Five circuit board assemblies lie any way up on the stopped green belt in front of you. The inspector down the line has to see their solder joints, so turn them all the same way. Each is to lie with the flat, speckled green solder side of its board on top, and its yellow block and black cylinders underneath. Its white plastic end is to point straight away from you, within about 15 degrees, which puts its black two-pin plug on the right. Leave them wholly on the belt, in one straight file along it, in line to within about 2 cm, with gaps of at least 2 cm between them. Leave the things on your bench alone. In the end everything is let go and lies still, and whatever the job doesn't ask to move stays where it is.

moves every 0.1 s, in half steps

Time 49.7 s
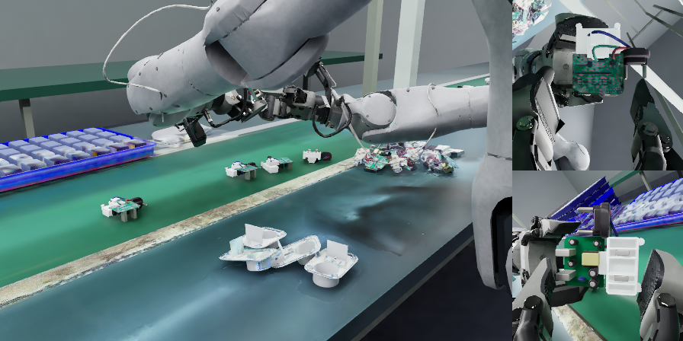C518 R501534501402480503491557582076e633528468 L499533495560515579454426549062e504498384

L508498512
L510498510
L505498506499502501466
L501498501499502501466
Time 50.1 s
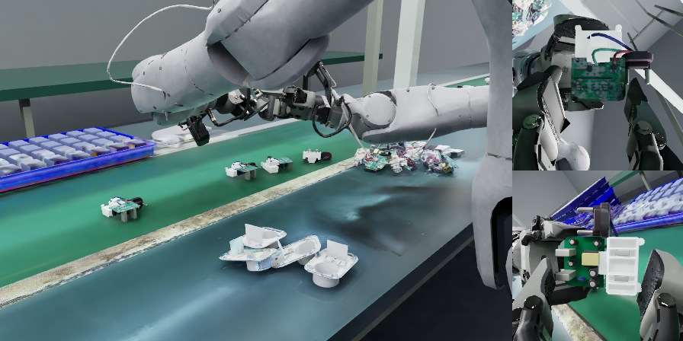C518 R501534501402480503491557582076e633528468 L501533497560515578454426549048e504498385

L499496501500500500478
L500498500500500500484
L500500500500500500484
L500500500500500500484
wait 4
R501500501500500500517
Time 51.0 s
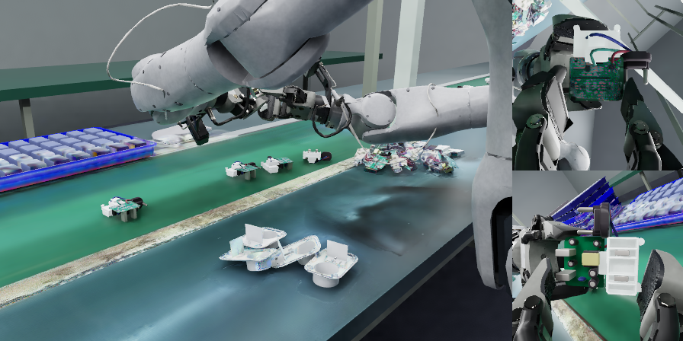C518 R501534501402480503491557582077e633528468 L501533497560515578454426549045e504498385

R501500501500500500517
R500500500500500500514
hold
hold
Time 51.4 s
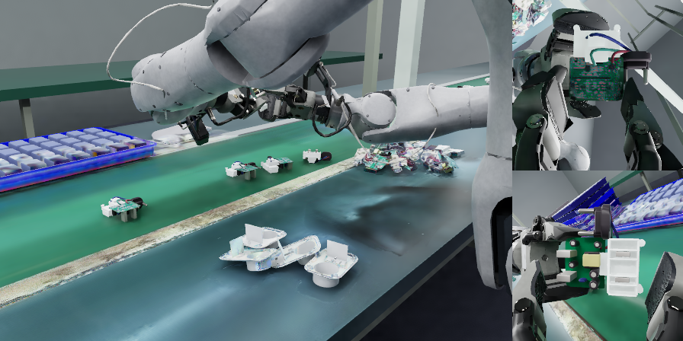C518 R501534501402479503491557582092e634528468 L501533497560515578454426549045e504498385

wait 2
R530508502
R559516502502500496500
R578526504502500493500
R549518503
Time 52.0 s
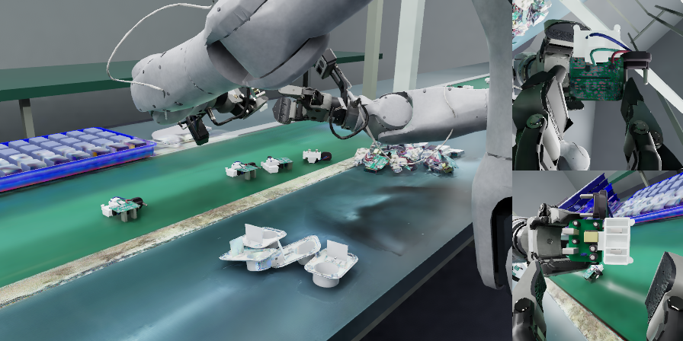C518 R510536502402481503492557582092e642528467 L501533497560515578454426549045e504498385

R540524517505500487500 L490508495498500513490
R543530531511500479500 L482516489495500527490
R545530537512502478500 L478514488495500527490
R540532540512500475500 L476514486496502528490
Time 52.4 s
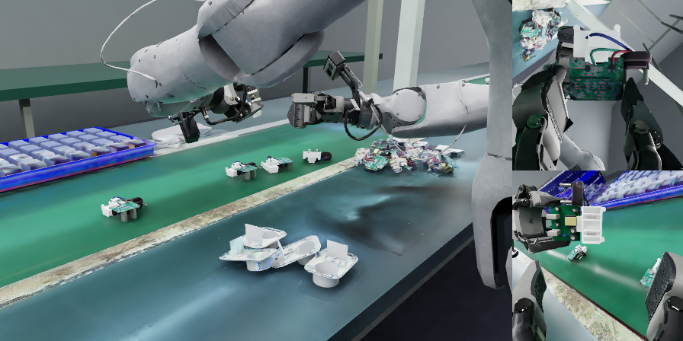C518 R518542507400495502499552586092e649527470 L498536495557527578466422552045e502497382

R538536547515498469500 L472520485493502534490
R527524538512500481500 L479512489495500524490
R525520539512500481500 L482510489496500525490
R530532544515500472500 L475520485493500534490
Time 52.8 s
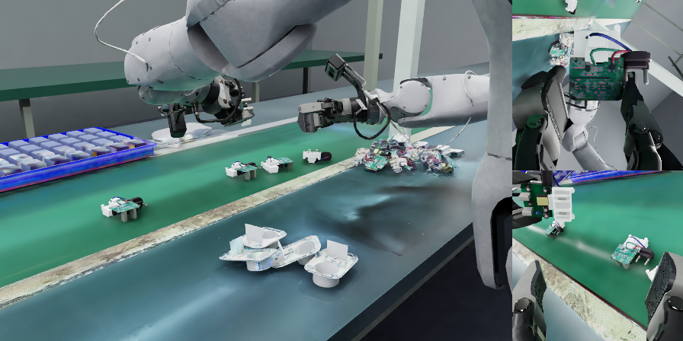C518 R524549514401513501507544590092e654525475 L493540493550541576482419555045e499495378

R524518538512500481500 L481514488495500524490
R523518536512500481500 L482512489495502524490
R531530545515500472500 L475520485493502534490
R523518536512500481500 L479510489496500523490
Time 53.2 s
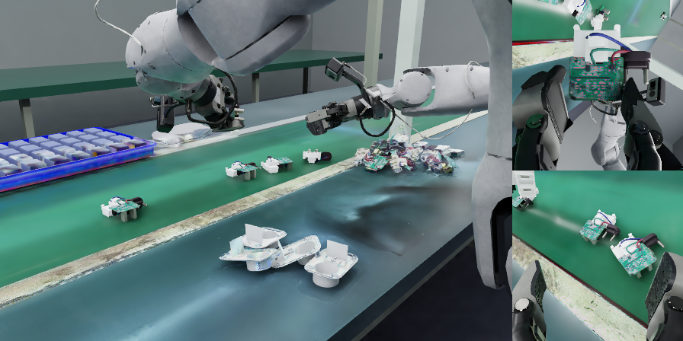C518 R529554522404529503513534593092e657522481 L489544490542553574498419559045e497493374

R524516538512500481500 L482510489496500523490
R530530544515498472500 L475520485493500534490
R523520536512500481500e499494514 L481512488495500524490
R523520539512500481500e497494514 L482510489496502523490
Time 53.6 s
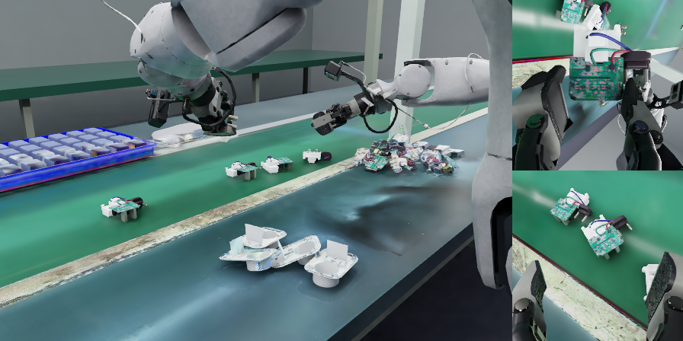C518 R534559529410543505517524596092e658520485 L486547488532562572512422562045e496492371

R530532544512500472500 L472518485493502534490
R523520536509500481500 L479512489495500524490e500502489
R521520538512500481500 L482512489496500523490e502504487
R531534545515498472500 L476520486495500530490
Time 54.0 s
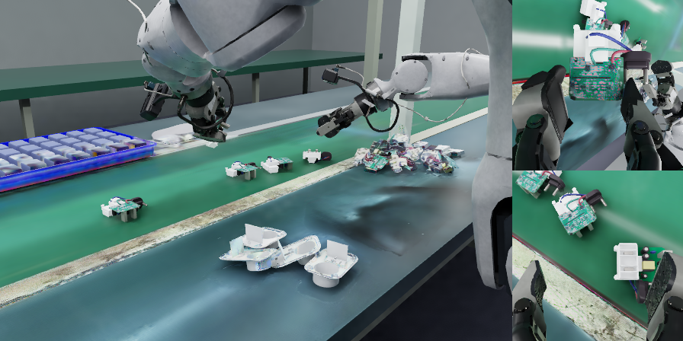C518 R539565536418557509519513597092e657518489 L481550486519570569527429564045e496491369

R523522536509500481500 L485516487495500521490
R523520536511500479500 L483514488495500524490
R531532545515500472500 L474520483493500534490
R523520536512500481500 L485516487494502522490
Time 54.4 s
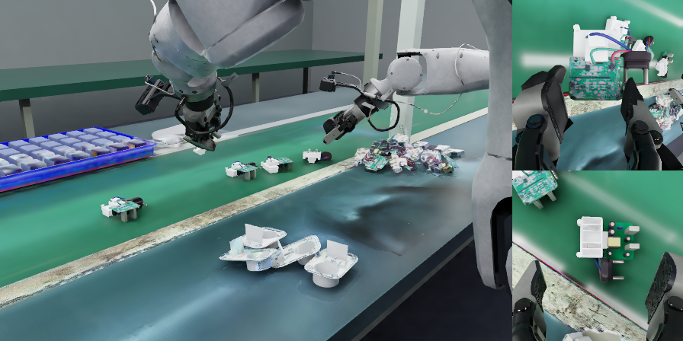C518 R544570544428568514520501598092e655516493 L477554483505575566540438567045e495491366

R507504516503500494500 L485516487494502522490
L472518485493500534490
L470522482493500539490
L471524481492502538490
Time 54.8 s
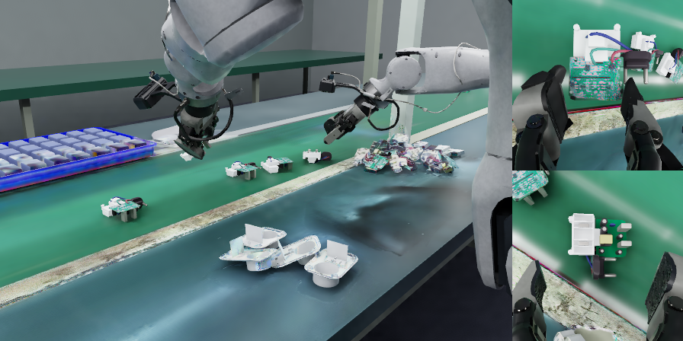C518 R545570545429569514520500598092e655515493 L472557480487577563553452570045e495490365

L472526479492502538490
L471526481492502538490e509512495
L474526481492502538490e510516496
L477528481492500538490
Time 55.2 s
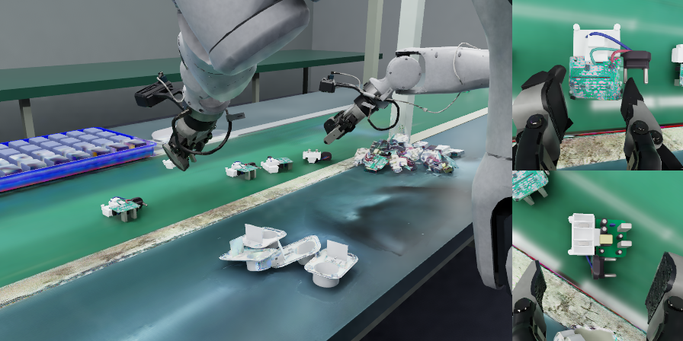C518 R545570545429569514520500598092e655515493 L465562476465574558564473572045e496492364

L478528482492500538490
L478530482492502538490
L481540485492502532490
L485546487493500525490
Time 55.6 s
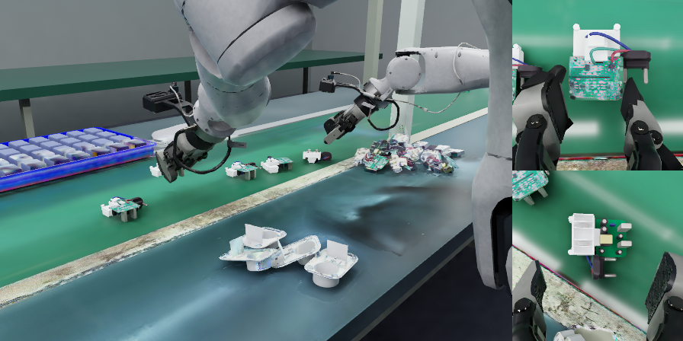C518 R545570545429569514520500598092e655515493 L460568473448565555569494573045e498495365

L489542491495500518490
L495524494497500508490
L499520499
L500520500
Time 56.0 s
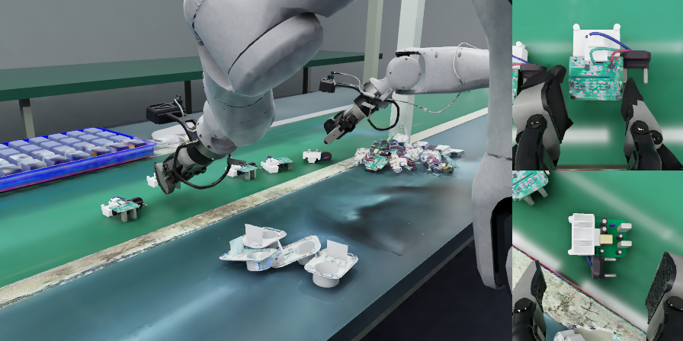C518 R545570545429569514520500598092e655515493 L458573472444563554569499573045e500497367

L501522499
L500518500
L500516500
L500514500
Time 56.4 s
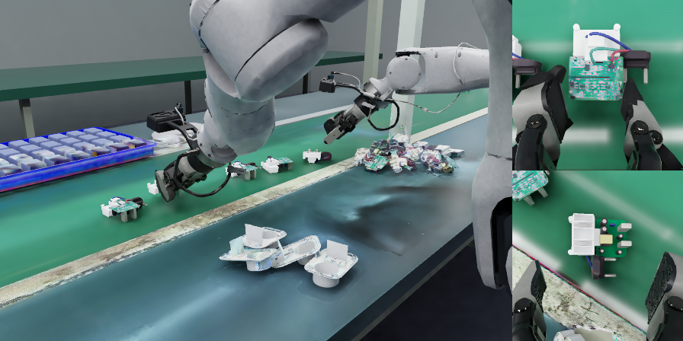C518 R545570545429569514520500598092e655515493 L458577472444563553569499573045e501499368

L500514500
L501514501e513514502
L501510501e511514500
L501506499
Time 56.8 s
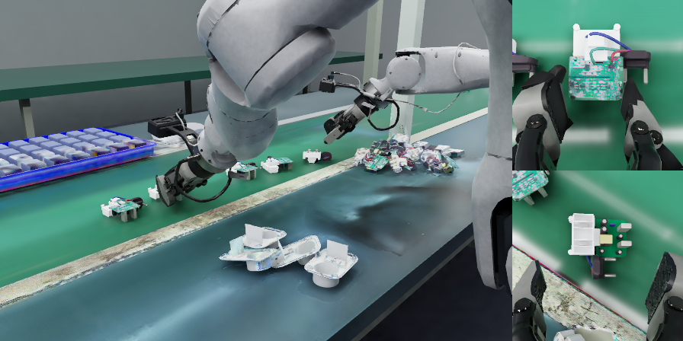C518 R545570545429569514520500598092e655515493 L459579472444563553569499573045e503501369

hold
hold
hold
hold
R481520504 L499500501499500501517
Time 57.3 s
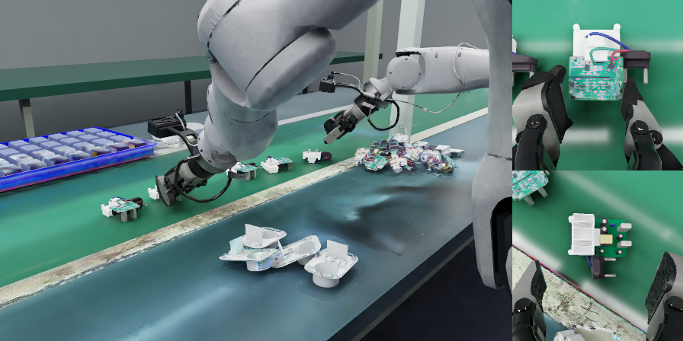C518 R544571546429569514520500598092e654516494 L459579472444563553569499573046e503501368

R463540507 L499500501499500501517
R455544504 L512486489500500500514
R457534504 L522474480
R465528503 L524476475
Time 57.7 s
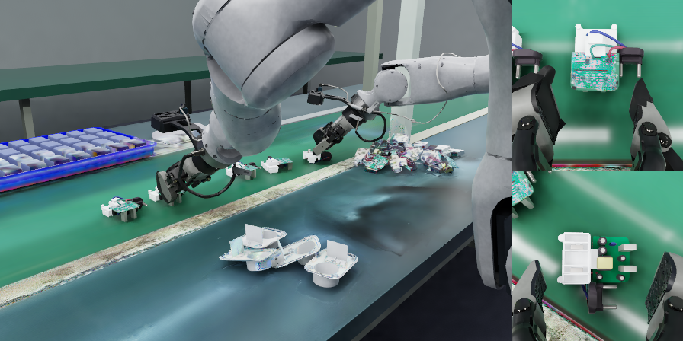C518 R537579547429569514520500598092e646517494 L461576470444563553569500573061e502500365

R479516501 L515488484
R490506498500500500466 L512490486
R496500498501500499466 L510490485
R496498498500500500476 L512490486
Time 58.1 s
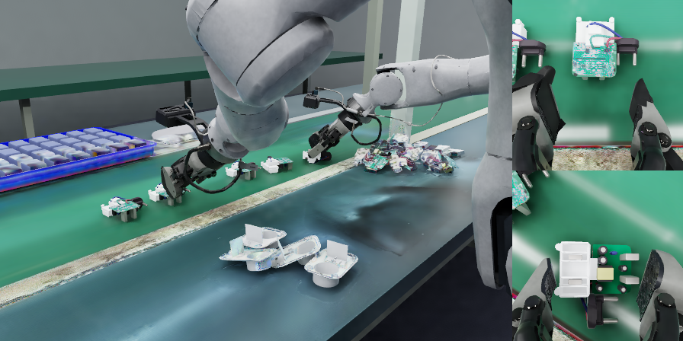C518 R536580547430569515520500598075e643517494 L464573468444563554569499573061e501499362

R497498497500500500483 L509492486
R499498499500500500483 L509492489
R499500499500500500483 L506494489
L507494490e508506485
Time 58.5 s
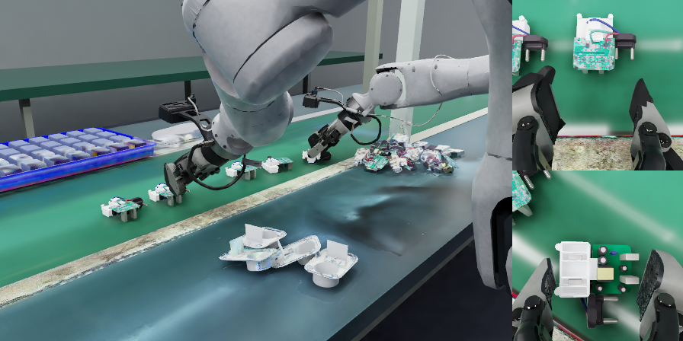C518 R535580547429569514520500598075e643517494 L466571466444563554569499572061e501498360

L508496488e508506485
L505498490
L500500494
L499500496
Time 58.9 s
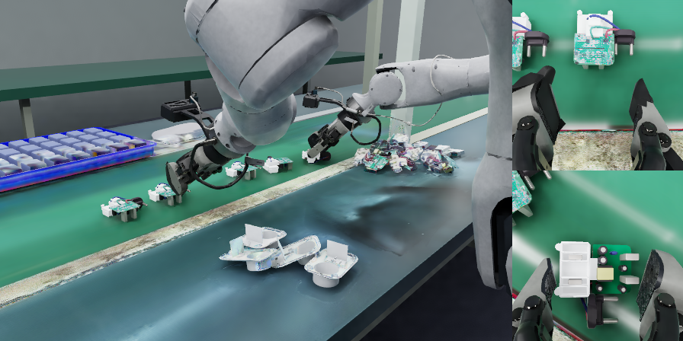C518 R535580547429569514520500598075e643517494 L466570465444563554569499573061e501499358

L499502496
L497502497
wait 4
R496470496496500501490
R492440491492502500490
R487426495490504501490
R478436485480506502490
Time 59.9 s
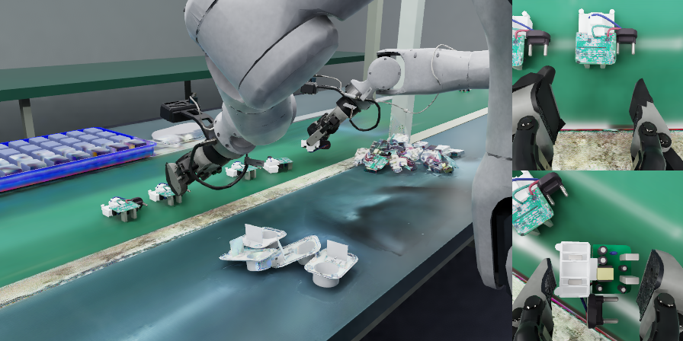C518 R534571545431571510522508597075e643516495 L466571465444563553569500573061e501499358

R470444476470510500490
R460448469465510500490
R459450467465510503490
R460454469465512500490 L512482510514508498500
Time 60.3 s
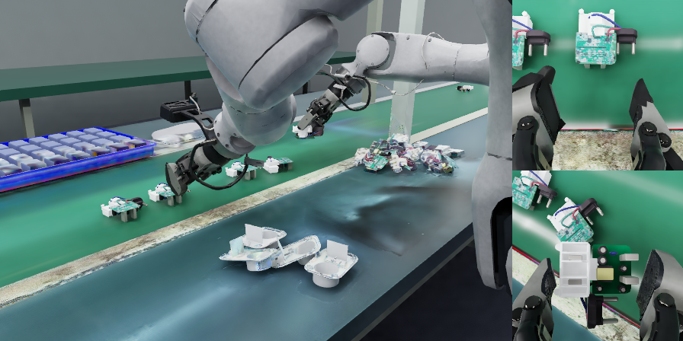C518 R528562539432573498530531590075e636516495 L467570466445562555570498572061e501499357

R462458467465512500490 L523466519526516495500
R457454469463510502490 L528462515530516494500
R460456469463510502490 L528464515530516494500e517508460
R460456469465512500490 L529464517530516494500e517510465
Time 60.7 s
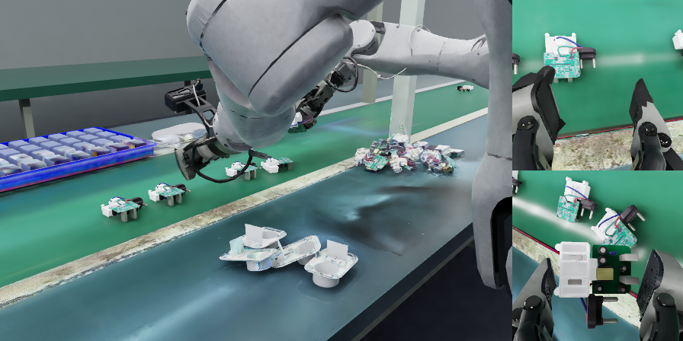C518 R521555532432571484538553576075e627515495 L472561470455550574578481560061e503499350

R462458467465512500490 L526464517530516494500
R462456467463510502490 L528462518531516493500
R462456467463510502490 L526462517531516493500
R462458467465512500490 L525464515529516493500
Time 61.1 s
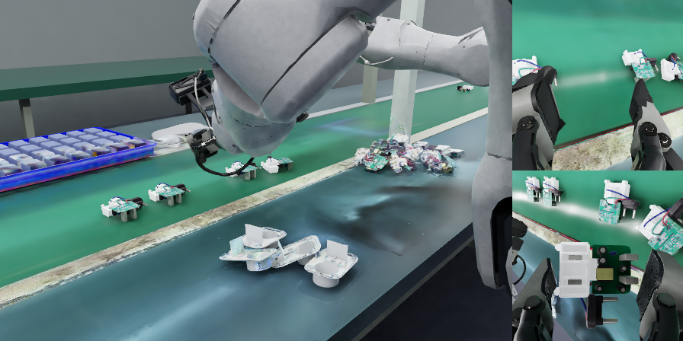C518 R514548525430566472544570556075e620513494 L478553475468533589583464543061e505500346

R463458466465512500490e474484508 L525466515529516493500
R463456466463510502490e478482509 L525464518530516494500
R466462472466510499490 L525466518530516494500
R466460469463510499490 L529464519530516494500
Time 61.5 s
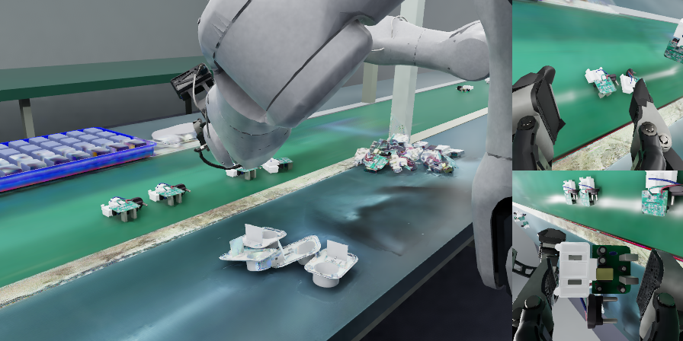C518 R508540519428558462549581531075e615510495 L484544479480514597585453524061e506501347

R463456466462510500490 L529464519530516494500
R463458466463512502490 L530464521530518494500
R463458466465510500490e480492496 L526462522530518494500
R464458465465510500490e483492497 L525460524530516494500e517526533
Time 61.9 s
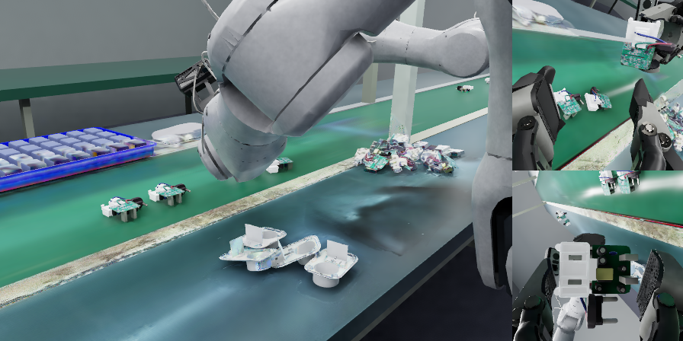C518 R501532512425547453551586504075e609509493 L490536483494492599584446501061e507504351

R466462469466510499490 L526460522530516494500e520528536
R464460468463512499490 L528462521531516493500
R463458466462512500490 L528462521531516493500
R477472478477506502490 L515476516519508496500
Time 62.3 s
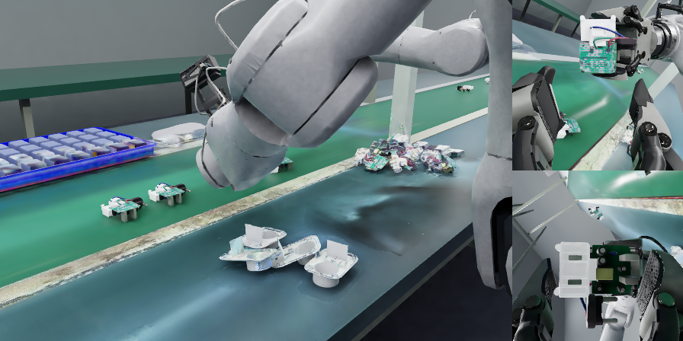C518 R494525506422536449551583480075e605509490 L495528486504471596581445480061e511508359

R492492491493500501490 L504494507
hold
hold
R500494500
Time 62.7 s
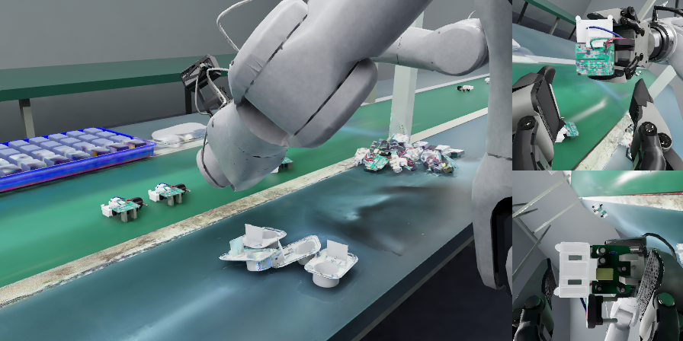C518 R494525505422535449552583478075e605509489 L495528487504470595581445480061e511509360

R500496500
hold
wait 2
L505500520
L510498540
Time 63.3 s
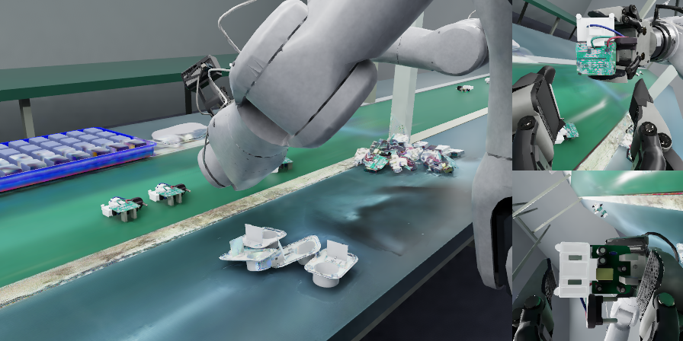C518 R494525505422535449551583478075e605509489 L496528489504470595581445480061e511509362

L509498530
L506498527
L505502528
L507498531500502497500
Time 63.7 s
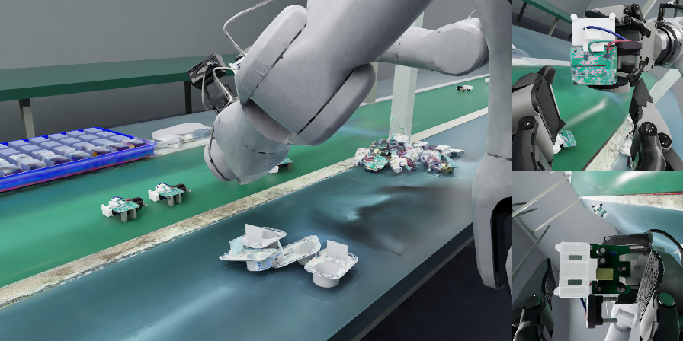C518 R494525505422535449551583478075e605509489 L497528495504470595581445479061e512510367

L502500517
L502498514
L502500514
L504500516
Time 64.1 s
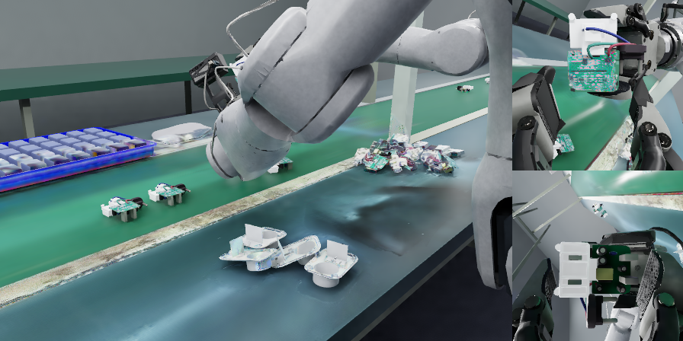C518 R494525505422535449551583478075e605509489 L498527499504470595580444479061e513510370

L502500514
L502500514
L502500514
L502500511
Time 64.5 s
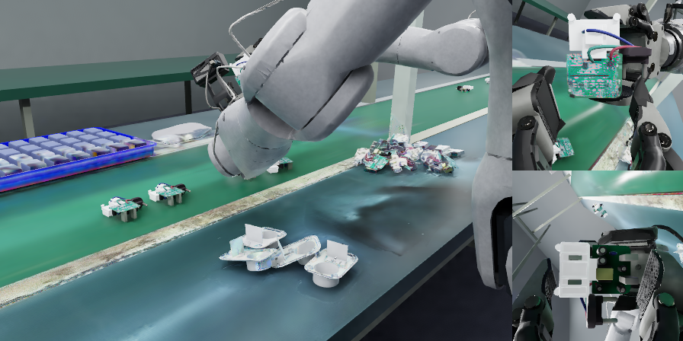C518 R494525505422535449551583478075e605509489 L498527501504470595580444479061e513510373

L503500506500500500468
L500500503500500500468
L500502500500500500478
L503500500500500500485
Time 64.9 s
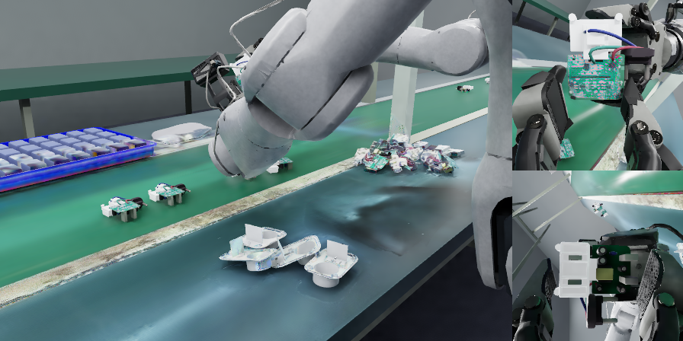C518 R494525505422535448551583478075e605509489 L498527502504470595580444479045e513510373

L503500500500500500485
L503500500500500500485
hold
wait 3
R500500500500502500517
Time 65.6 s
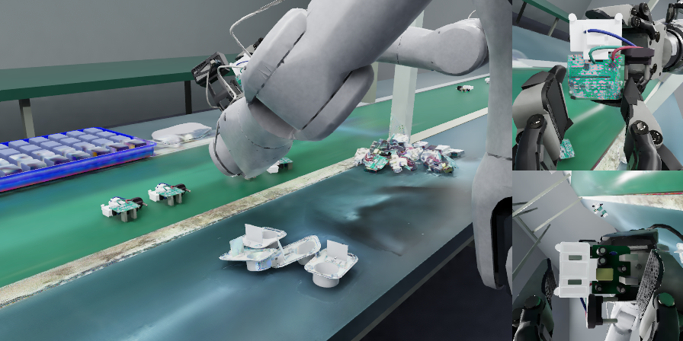C518 R494524505422535449551583478076e605509489 L498527502503470595580444480045e513510373

R500500500500502500517
R500500500500500500513
L494500500
L494500500
